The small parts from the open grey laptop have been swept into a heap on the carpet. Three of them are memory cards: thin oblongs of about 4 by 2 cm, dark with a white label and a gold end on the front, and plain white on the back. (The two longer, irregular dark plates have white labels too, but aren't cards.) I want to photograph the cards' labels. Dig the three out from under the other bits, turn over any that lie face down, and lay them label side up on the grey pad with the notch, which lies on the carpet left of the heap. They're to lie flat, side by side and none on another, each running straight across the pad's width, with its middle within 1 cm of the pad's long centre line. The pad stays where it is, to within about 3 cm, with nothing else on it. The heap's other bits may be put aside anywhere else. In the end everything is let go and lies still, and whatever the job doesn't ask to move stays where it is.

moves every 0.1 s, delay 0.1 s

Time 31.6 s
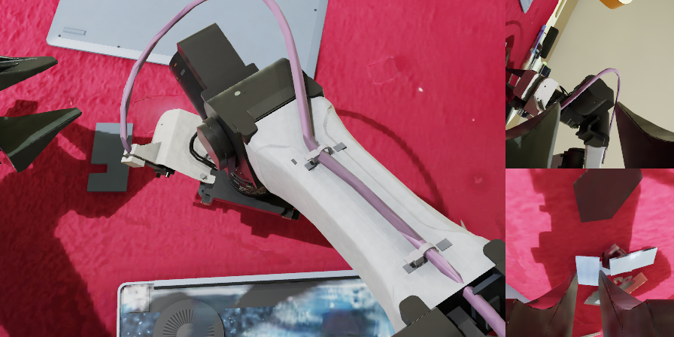C570 R507677305496600509524492597020 L455641322578515561480414547065

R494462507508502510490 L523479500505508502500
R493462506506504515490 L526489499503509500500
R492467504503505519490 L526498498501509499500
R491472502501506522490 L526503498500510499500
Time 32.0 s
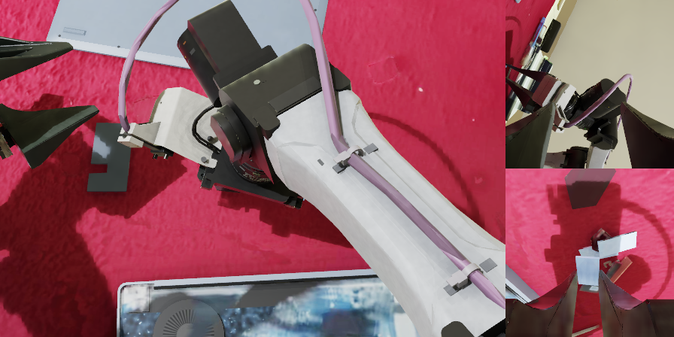C570 R506668308485598515528490596020 L461637322581515557484413546065

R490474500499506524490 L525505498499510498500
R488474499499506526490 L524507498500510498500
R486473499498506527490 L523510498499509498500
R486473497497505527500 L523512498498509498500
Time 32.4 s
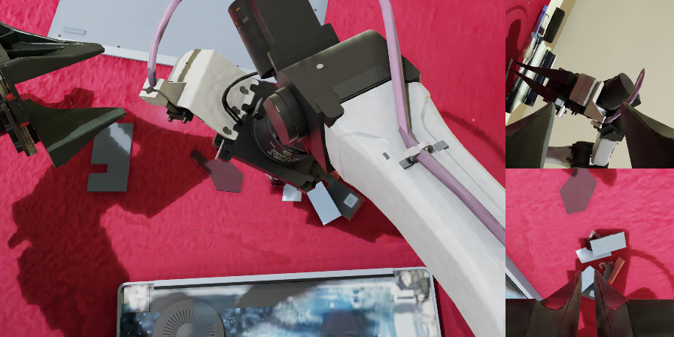C570 R505662310463592516537498593009 L468637321585514551487412546065

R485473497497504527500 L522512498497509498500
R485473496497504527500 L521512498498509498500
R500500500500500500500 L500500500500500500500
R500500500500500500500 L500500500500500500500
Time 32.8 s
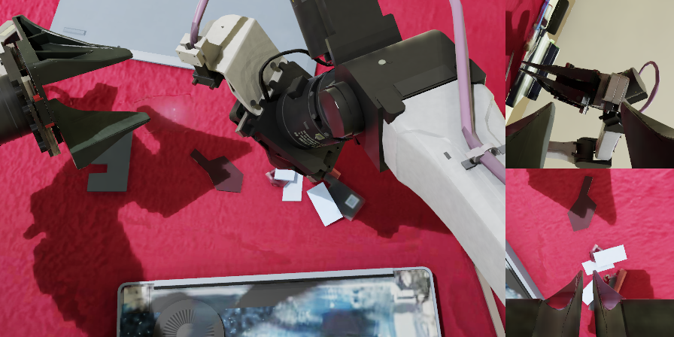C570 R503658310446582516541509591009 L473638321587514546489413547065

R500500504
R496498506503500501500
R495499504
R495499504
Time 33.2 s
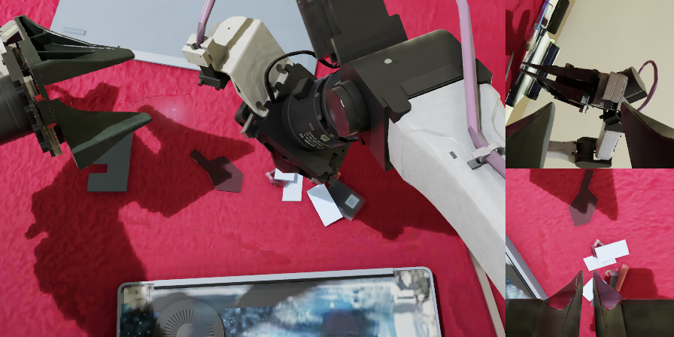C570 R504659310447583516541509591009 L473638321587514547489413547065

R495499503
R495499503
R500496502502506497527
R504494501501513493527
R508498502500519488515
R509501502499522486500
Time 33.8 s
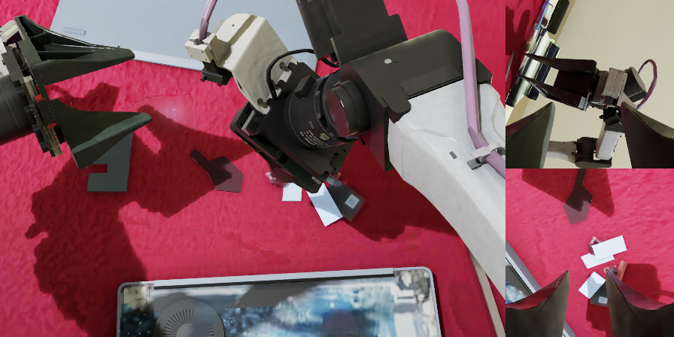C570 R506659311453586519550508587035 L473638321587514547489413547065

R510501501498524485500
R511500503499525484500
R512500505500526484500
R512504505500526484500
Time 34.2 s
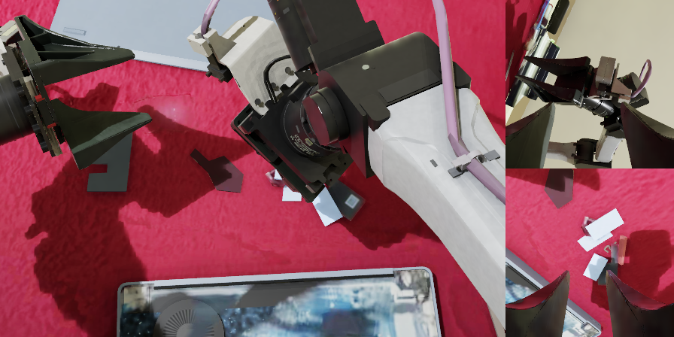C570 R510660309472593523568503574035 L473638321587514547489413547065

R513507504499526483500
R513507504499526483500
R510508505500524484500
R508508506501522485500
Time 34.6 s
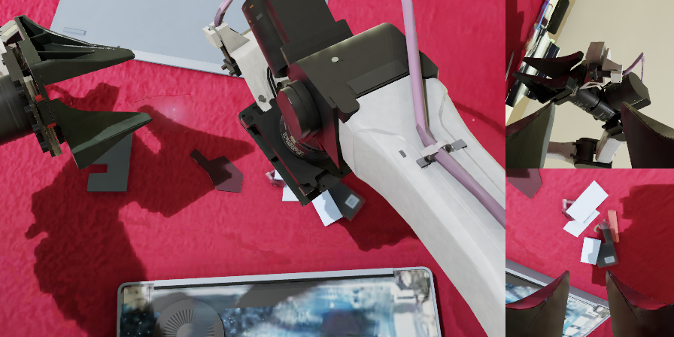C570 R515663307493598520583495556035 L473638321587514547489413547065

R503510506502515489500
R499510505503509492500
R497508504503505495500
R496508503503502496500
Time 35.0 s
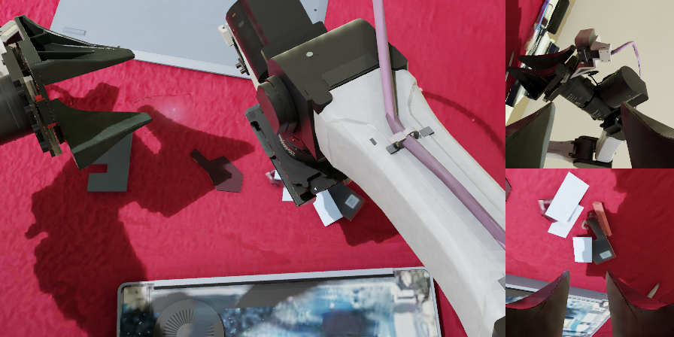C570 R516666307503598519588489546035 L473638321587514547489413547065

R496510502502501496500
R496513501501501495500
R496515499500501495500
R497513500501500496500
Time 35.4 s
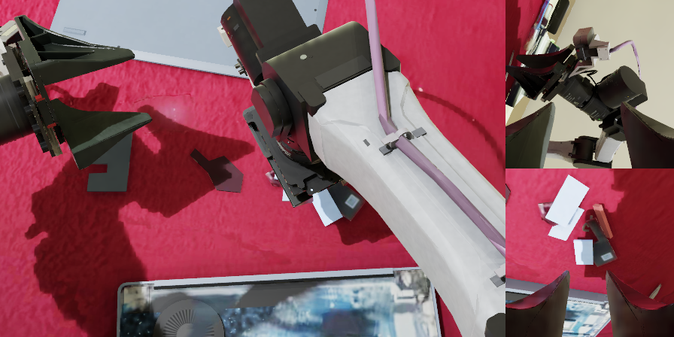C570 R516668307504598519588488545035 L473638321587514547489413547065

R497509501501500496500
R498507500501500496500
R499507500501500496500
R498507500501500496500
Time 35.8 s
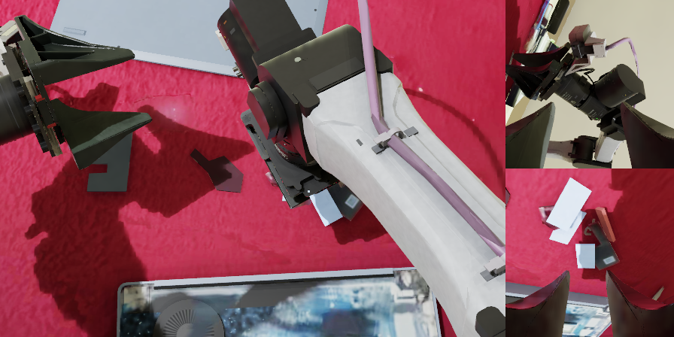C570 R515668307504598519588488545035 L473638321587514547489413547065

R498507500501500496500
R499507500501500496500
R498507500501500496500
R498507500501500496500
R498507500501500496500
R498506500501500496500
R499507500501500496500
R499505500501500497500
R499504501
R499504501
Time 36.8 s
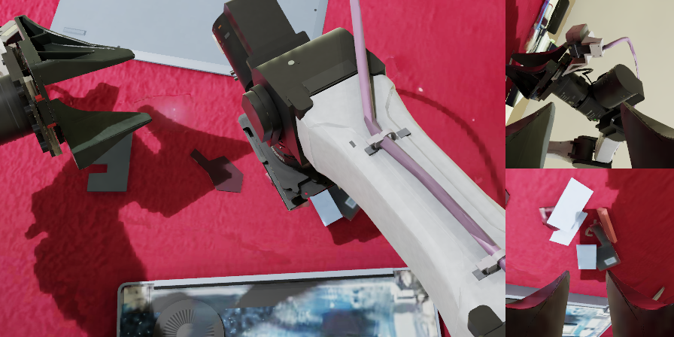C570 R515669307505598519588486545035 L473638321587514547489413547065

R499504501
R499504501
R499504501
R499503501
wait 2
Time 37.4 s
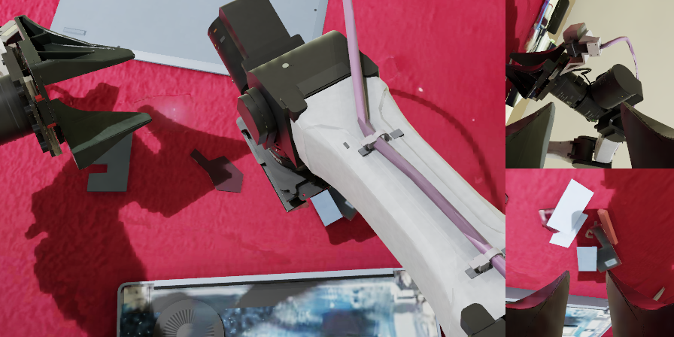C570 R515670307507598519588485545035 L473638321587514547489413547065

hold
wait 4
R501503500
R502505501501501500500
R504507501
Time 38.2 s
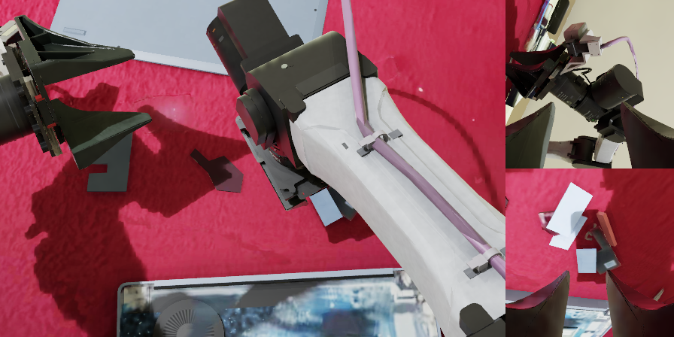C570 R515670308507597522588484545035 L473638321587514547489413547065

R506508499
R507509500
R508509500499501500500
R509510499
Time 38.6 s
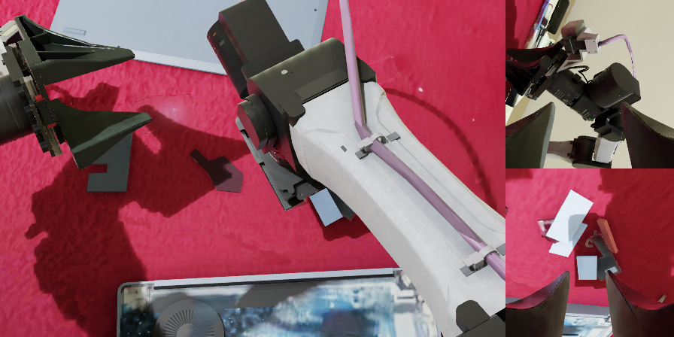C570 R515672308506597522588484545035 L473638321587514547489413547065

R509509499499502500500
R510508500
R510508500
R510509499497501499500
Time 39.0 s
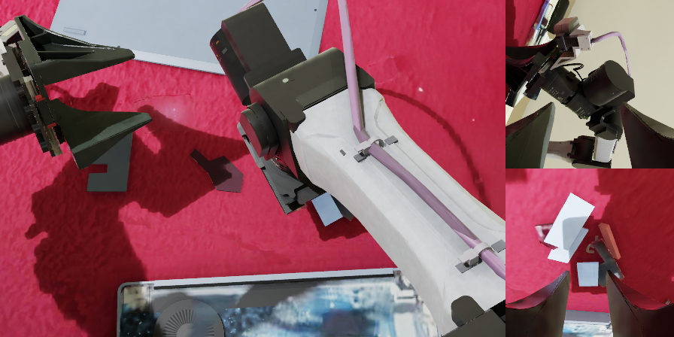C570 R515675308506597523588484544035 L473638321587514547489413547065

R509508498497501499500
R508509498497501499500
R508509498497501499500
R508508498497501499500
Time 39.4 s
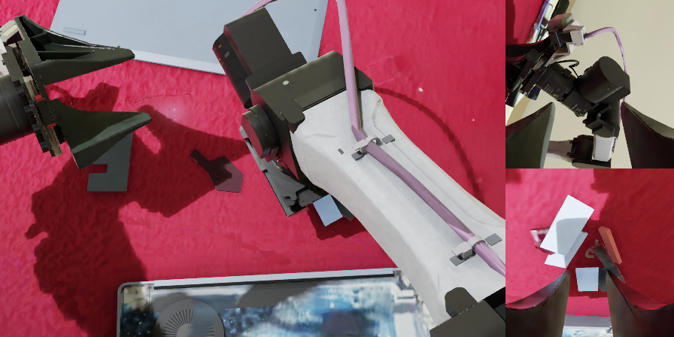C570 R515677308507597521588484544035 L473638321587514547489413547065

R508510497496501499500
R500500500500500500500
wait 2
R502500501
R502501501500501500474
R502500501500501500474
R501501500499500501486
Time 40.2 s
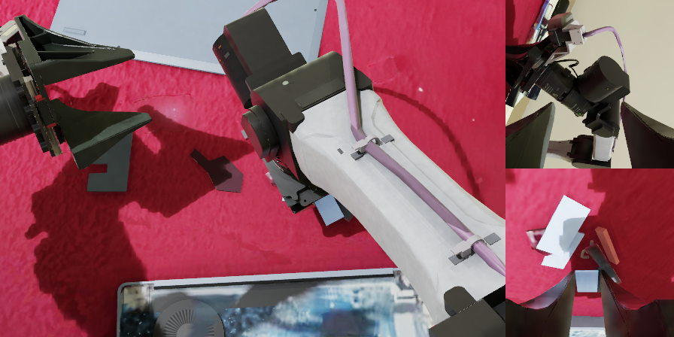C570 R516676308509597522588482544019 L473638321587514547489413547065

R499501499499500502490
R499501499499500502490
R499501499498500502490
R499501499
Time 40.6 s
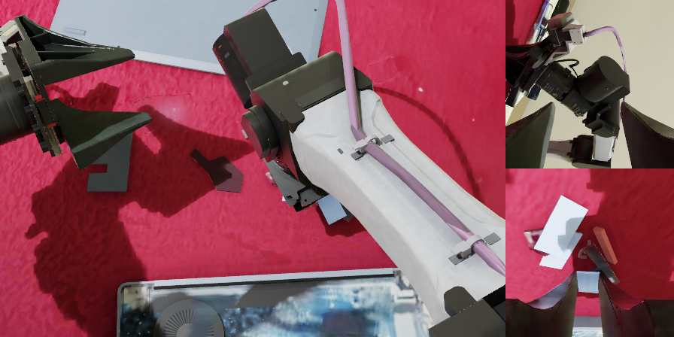C570 R516676308509597522588482544019 L473638321587514547489413547065

R499501499
R498501499
R498501499
R499501499
R499501499
R498501499
R498501499
R499501499
R499501499
R499501499
R499501499
R498501499
R498501499
R498501499
R498501499
R498501499
R498501499
R498501499
R498501499
R498501499
R498501499
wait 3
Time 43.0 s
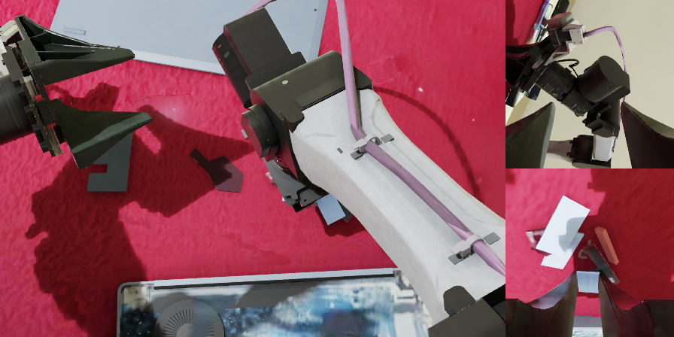C570 R516676308509597522588482544019 L473638321587514547489413547065

hold
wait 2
R499488502503500502490 L502492500503501501500
R498475505506500504490 L505483501507502502500
R496468505508499507490 L506488501507503503500
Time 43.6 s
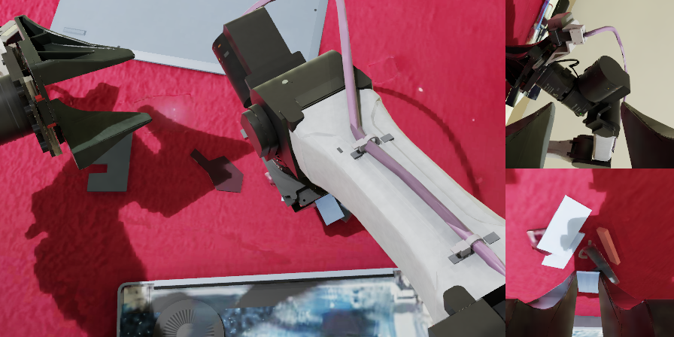C570 R516676308508597521588483544019 L473638321587514547489412547065

R494460507510498510490 L508492501507504503500
R493454508512495514490 L510498500507505503500
R495452507512492516490 L510502499507505503500
R496455505511490518490 L510505499506505502500
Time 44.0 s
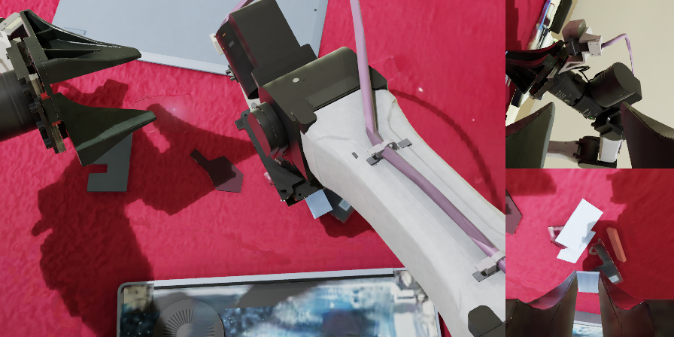C570 R511670309493596526588494547019 L475637321588514545493410543065

R494458504511489519490 L510507499505505502500
R493461502510488520490 L510509499504505501500
R492461500510487520490 L510510500503505501500
R491461500510487521490 L510511500502505501500
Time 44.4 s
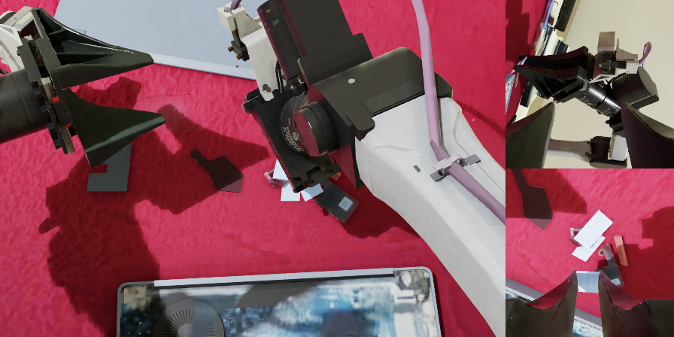C570 R508663311469590530583509555019 L477638320589514543496408539065

R491461499511487521490 L510510499501505501500
R490461499511487521490 L509509499501504501500
R490462498511487521490 L509508500502504500500
R490463497511486521490 L509507500501504500500
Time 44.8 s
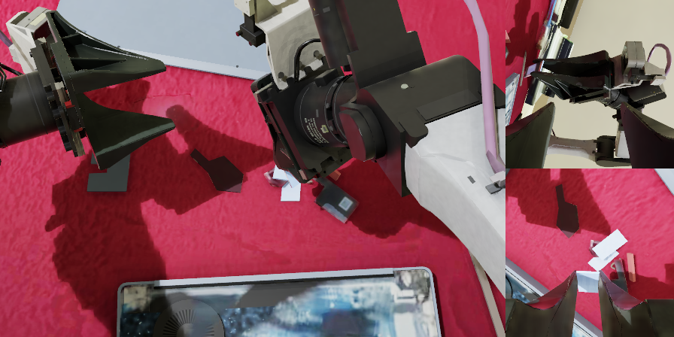C570 R504656313446578531572524565019 L479639319590514540498407537065

R490464496510486521490 L509507499500504500500
R490466496509487522490 L510506499499504499500
R489469496509487522490 L509506499499504499500
R490472495508487522490 L510506499499504499500
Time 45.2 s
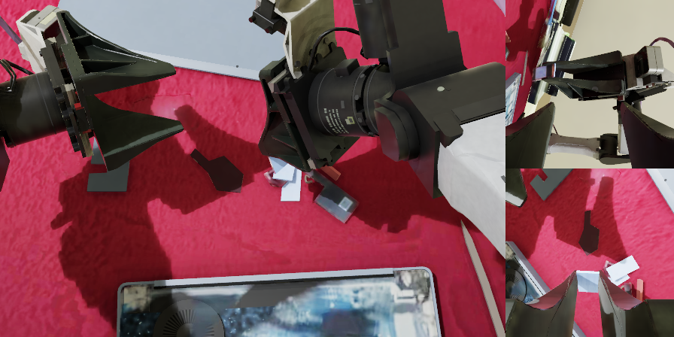C570 R500651314426561528556534575019 L481639319591514538499407536065

R490474494508487521490 L509506499498504499500
R490476494507487521490 L509506499498503499500
R490479493505488521490 L509506499499503499500
R490483492503488521490 L510506499499503499500
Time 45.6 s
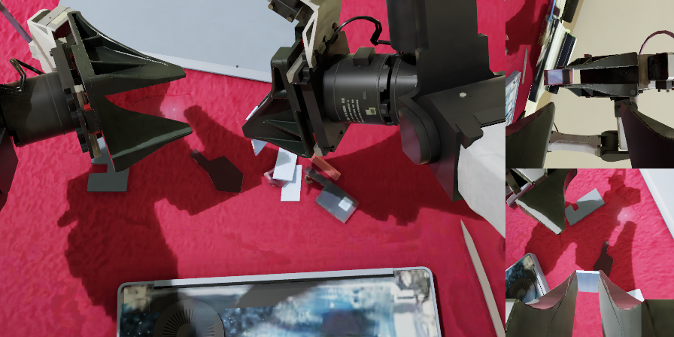C570 R496643316410538523537536586019 L483639318592514537500406535065

R492489491500489519490 L509507499497503499500
R496494490497492513490 L508508499496503499500
R497495490496493511490 L506508499496503499500
R497493493499494511490 L506507499497503499500
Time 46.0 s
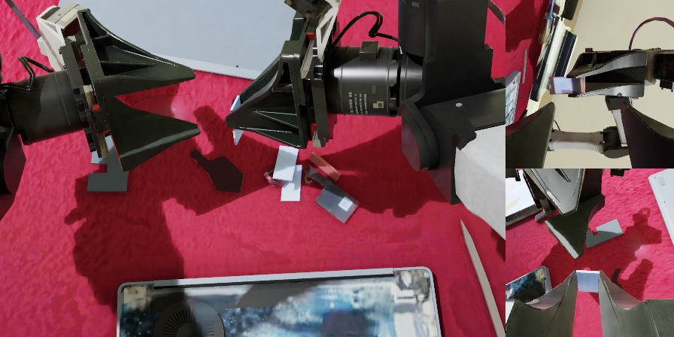C570 R492640316403520513520537591019 L485639318593514535501407536065

R497493494499494512490 L507506500498503499500
R500498493495496508490 L506506500498503499500
R502501493492499504490 L505508499497502499500
R504500495493501501490 L504510497496502499500
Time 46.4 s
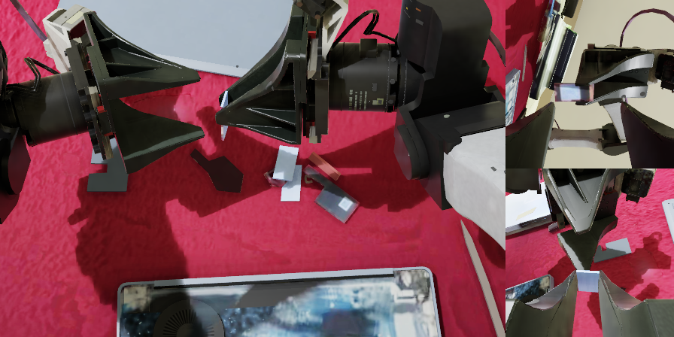C570 R490639315401509506509537592019 L486639317593514534501407536065

R504498498496503500490 L504511497496502499500
R504498500498503500490 L504510497496502499500
R504498501499504499490 L504510498496502499500
R504499501500504499490 L504510498496502499500
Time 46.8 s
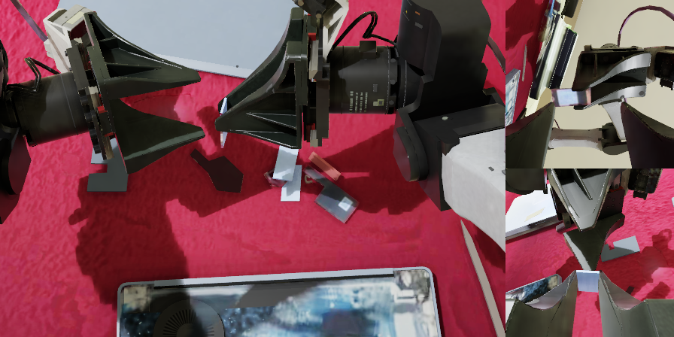C570 R490639314400508504507540591019 L486640317593514534501407536065

R504498502500504499490 L503510498496502499500
R504498502501504499490 L503510498496502499500
R504498502501504499490 L503510498496502499500
R504498502501504500490 L503510498497502499500
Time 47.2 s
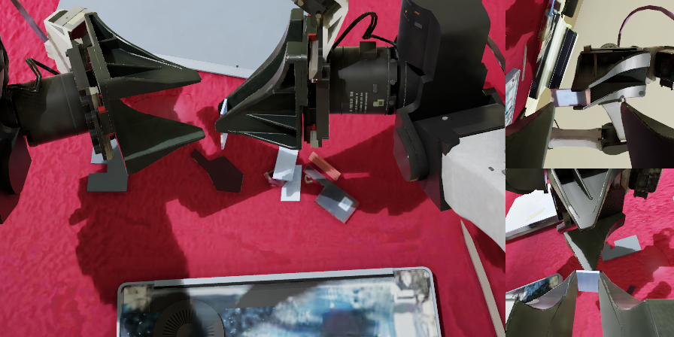C570 R490639314400508504507541591019 L486640317593514534501407537065

R504498502501504500490 L503510498497502499500
R504498502501504499490 L503510498497502499500
R504499501500504499490 L503510498497501499500
R504499502500504499490 L503510498497502499500
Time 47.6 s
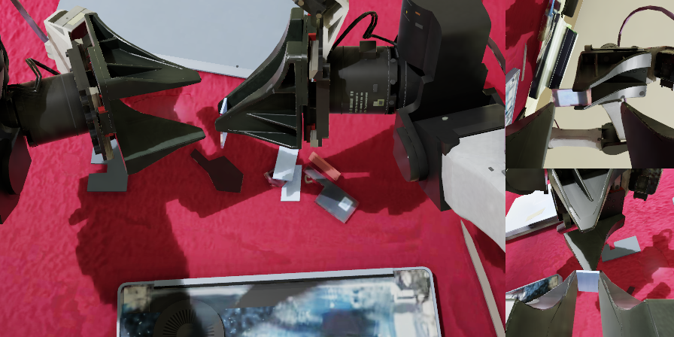C570 R490639314400508504507541591019 L486639317593514534501407536065

R504498502501504499490 L503511498496502499500
R504498502501504499490 L503511497495501499500
R504498502501504499490 L503511498496501499500
R504498502501504499490 L503510498496501499500
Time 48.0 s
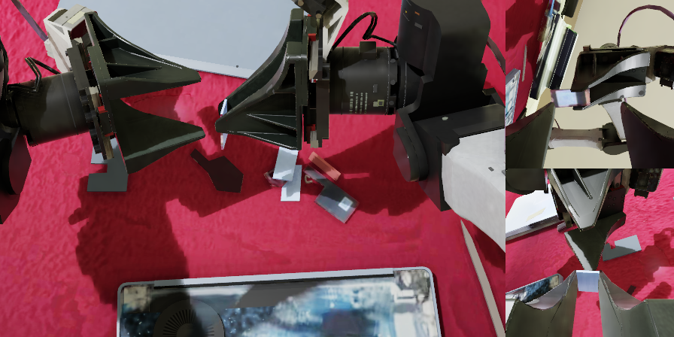C570 R490639314400508504507541591019 L486639317593514534501407536065

R504498502501504499490 L503511497495502499500
R504497503502504500490 L503511497495502499500
R503497502502504500490 L503510498496501499500
R503497502501504500490 L503510498497501499500
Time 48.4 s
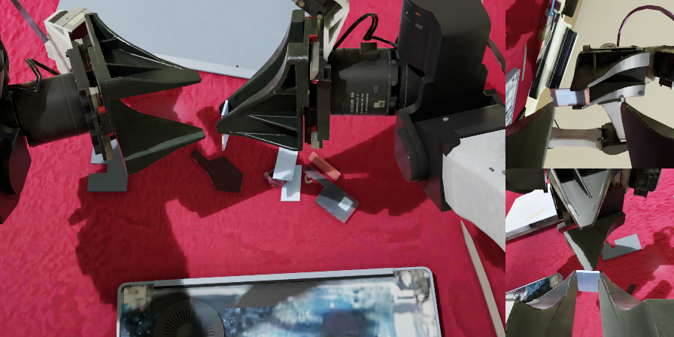C570 R491639314400508504507541591019 L486640317593514534501407537065

R503496502501504499490 L503510498497502499500
R503496503501504499490 L503511497495502499500
R503495503502504499490 L503511497495501499500
R503494504502504500490 L503510498496501499500
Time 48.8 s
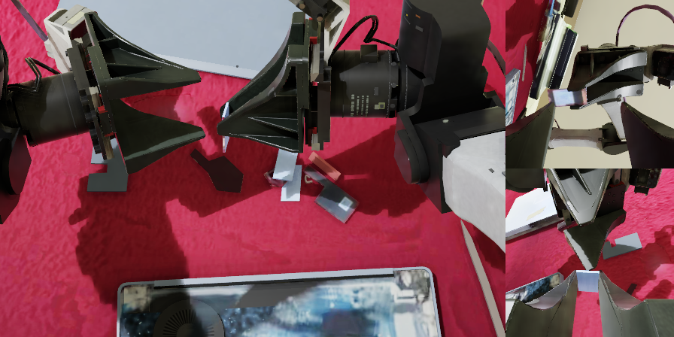C570 R491640314400509504508542590019 L486640317593514534501407536065

R503494504502504500490 L503510498496501499500
R503494504502504500490 L503511498496501499500
R502495503502504500490 L503511498496501499500
R502495503502504500490 L503511497495501499500
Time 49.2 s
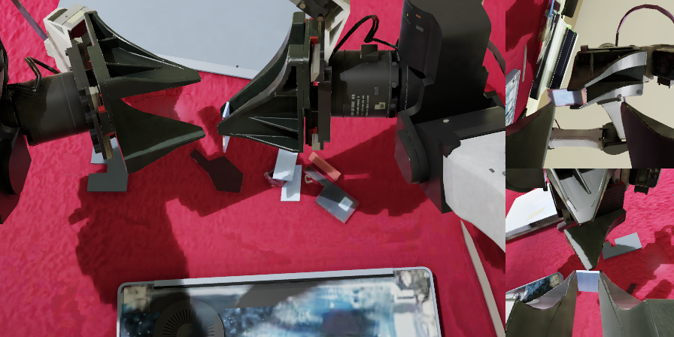C570 R491640314400508505508541591019 L486639317593514534501406535065

R503495503502504499490 L503511497495501499500
R503496503501504499490 L503511497495501499500
R502495503502504499490 L503511497495502499500
R502494504502504500490 L503511497495502499500
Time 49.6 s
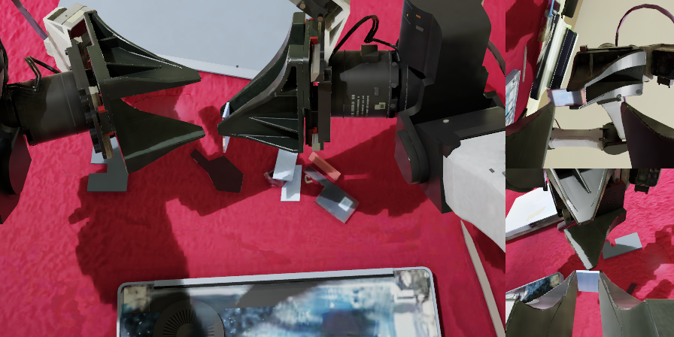C570 R491640314400509504508542590019 L486639317593514534501407536065

R502494504502504500490 L503511497496501499500
R502494503502504500490 L503510498497501499500
R502495503502504500490 L503510498496501499500
R502495503502504500490 L503511497494501499500
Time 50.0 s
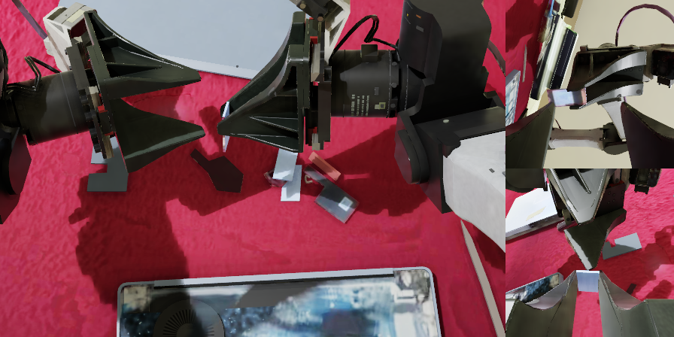C570 R491639314400508505508541591019 L486639317593514534501406535065

R503495503502504499490 L503511497495501499500
R503496503501504499490 L503511497495501499500
R502495503502504499490 L504516496493502499500
R502494504502504500490 L506522495491502499500
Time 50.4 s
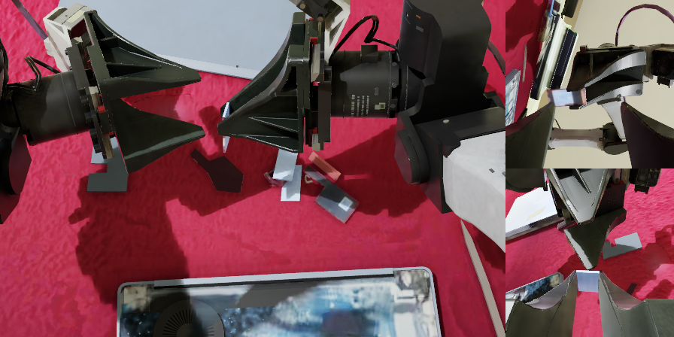C570 R491640314400509504508542590019 L486639317593514534501407536065

R502494504502504500490 L507526494491502499500
R502494503502504500490 L507528492491503499500
R502495503502504500490 L511524491492503499500
R502495503502504499490 L514519490493504499500
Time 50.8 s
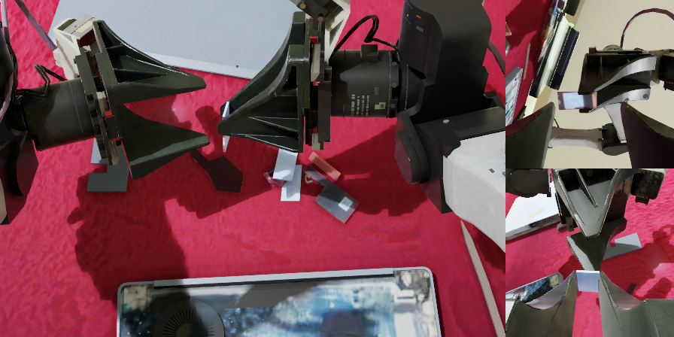C570 R491639314400508505508541591019 L487643317593515532501409541065

R503495503502504499490 L517515489495505499500
R503495503502504499490 L517514490495505499500
R502494504502504500490 L511508492497504500500
R502494504502504500490 L505502495498502500500
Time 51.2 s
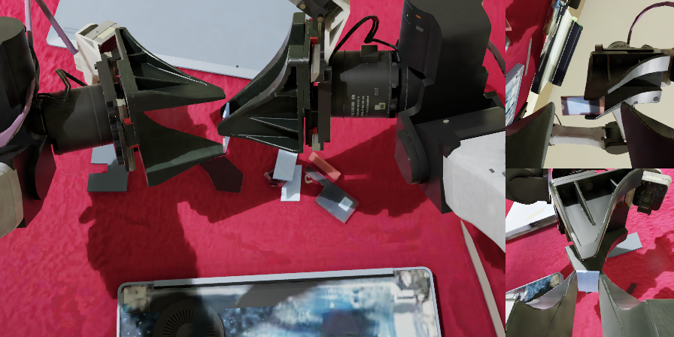C570 R491640314400509504508542590019 L492644315595515528503409541065

R502494503502504500490 L502504496498501500500
R502495503502504500490 L501506497498501499500
R502495503502504499490 L502509497497501499500
R503495503501504499490 L502510497497501499500
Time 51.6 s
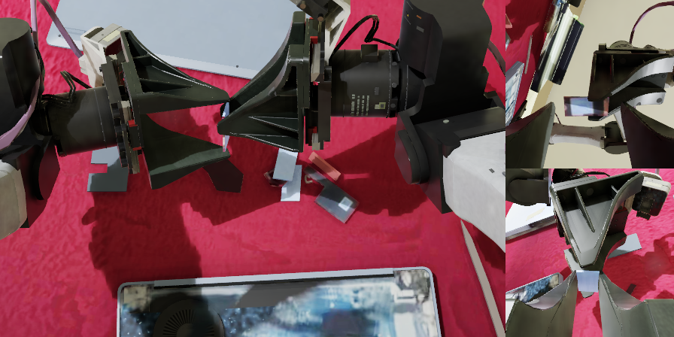C570 R491640314400508505508541591019 L492644315595515528503409541065

R502495503502504499490 L502510496495501499500
R502494504503504500490 L502511496495501499500
R502494504503504500490 L501511496495501499500
R502494504503504500490 L502511496495501499500
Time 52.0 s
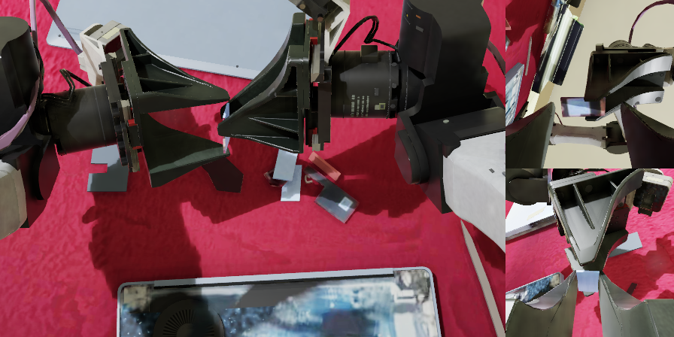C570 R491640314400508504508542591019 L492644315595515528503408540065

R502495503502504500490 L502511496495501499500
R502495503502504499490 L502511496495501499500
R503495503501504499490 L502511496495501499500
R502495503501504499490 L502511496495501499500
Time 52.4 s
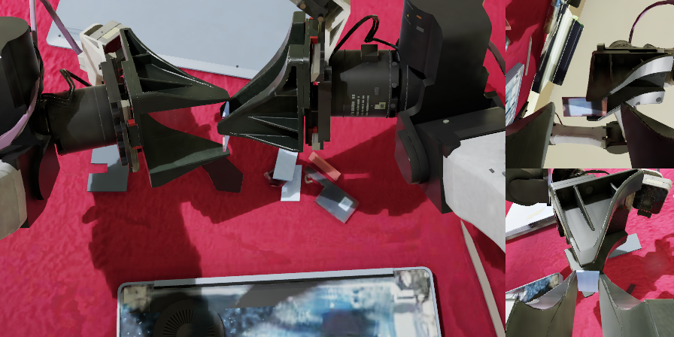C570 R491640314400509504508542590019 L492644315595515528503408540065

R502494504503504500490 L501510496495501499500
R502494504503504500490 L501507497496501500500
R502494504503504500490 L501503498
R502495503502504500490 L501501499
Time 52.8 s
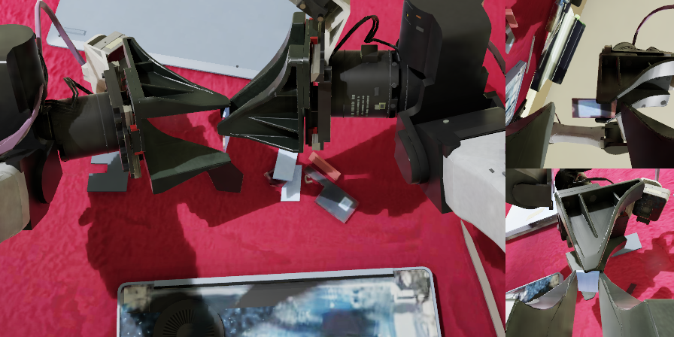C570 R491640314400508504508542591019 L492647314595516527502411545065

R502495503502504499490
R503495503501504499490
R503495503501504499490
R502494504503504500490
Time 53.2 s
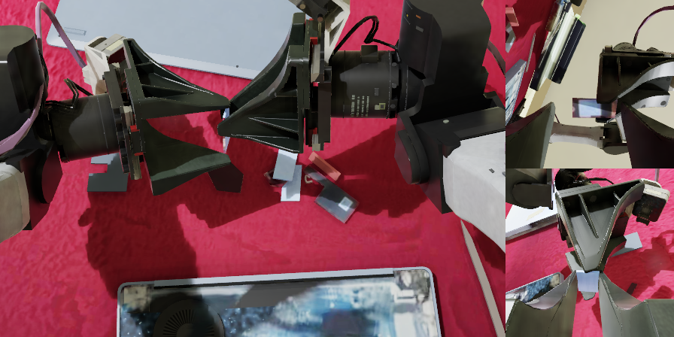C570 R491640314400509504508542590019 L492647314595516527502411545065

R502494504503504500490
R502494504503504500490
R502495503502504500490
R502495503502504500490
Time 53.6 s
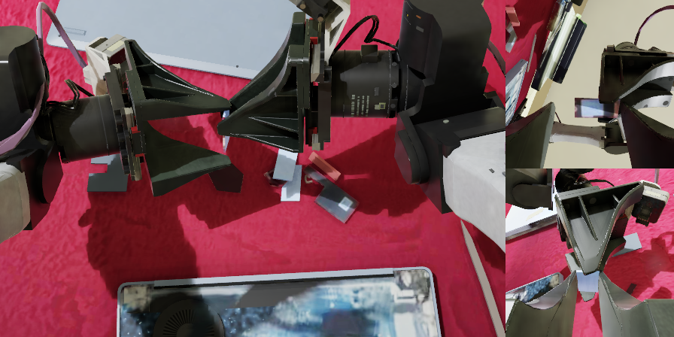C570 R491640314400508505508541591019 L492647313595516527503410544065

R503495503501504499490
R503495503501504499490
R502495503502504499490
R502494504503504500490 L500498501
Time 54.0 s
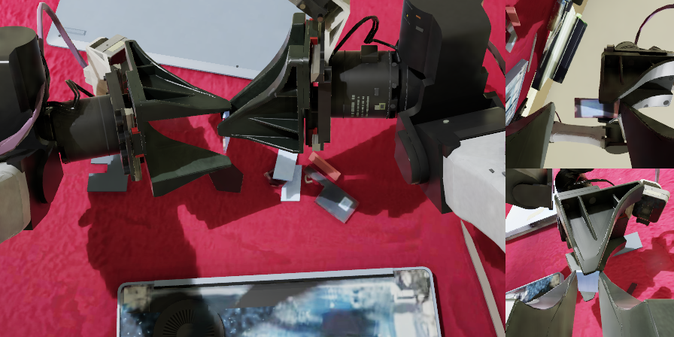C570 R491640314400509504508542590019 L492647313595516526503410544065

R502494504503504500490 L500498501
R502494504503504500490 L500486504505500500494
R502495503502504499490 L500475508509500500494
R502495503502504499490 L500476507508500500490
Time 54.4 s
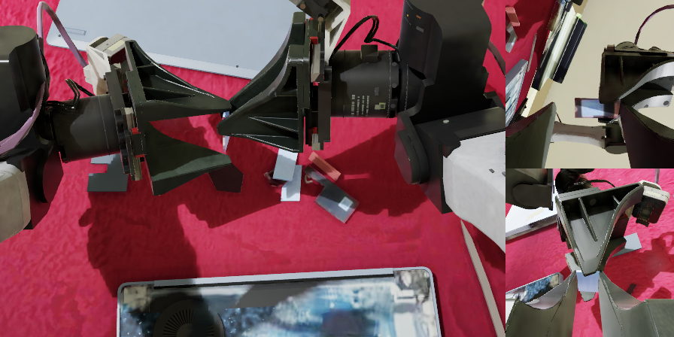C570 R491640314400508505508542591019 L492646314595516527503410543060

R502494503502504500490 L500480504506500500493
R502494504503504500490 L500484501505500500500
R502494504502504500490 L500485501504500500500
R502495503502504499490 L500485501504500500500
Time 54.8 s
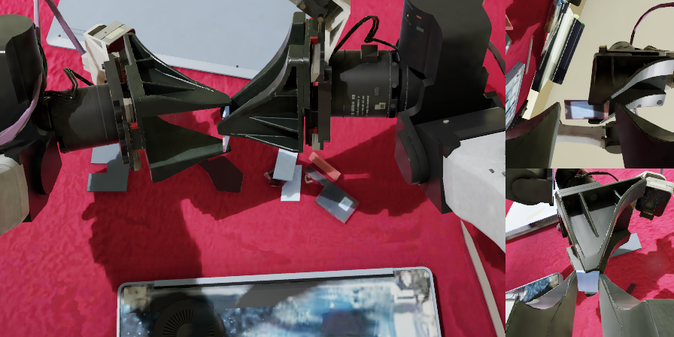C570 R491640314400508505508541591019 L492645315595515527503409541054

R503495503502504499490 L500485501504500500500
R502495503502504500490 L500486500504500500476
R502494504502504500490 L500486500504499500476
R502496503501504499490 L500485500504500499486
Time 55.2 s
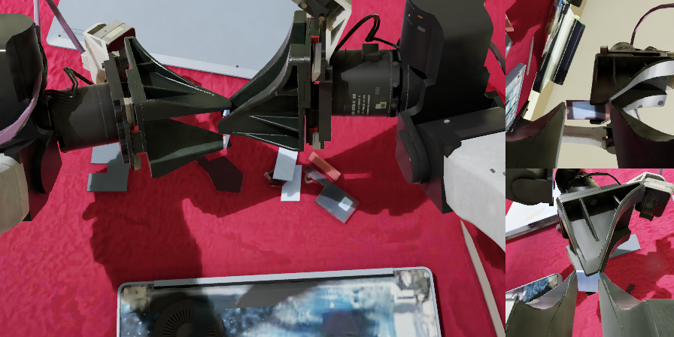C570 R491639314400508505508540591019 L492645315595516527504409541042

R502497502500503499490 L500485500503500499489
R502497502500503499490 L500485499503500499488
R501496502500503499490 L499485499503500499489
R501496502501503499490 L499488499502500499490
R501496502501503499490 L500491498501500499490
R501496502501503499490 L500494497500500499490
R501496502501503499490 L500497497499500499490
R501496502501503499490 L499499496
R501496502501503499490 L499498496
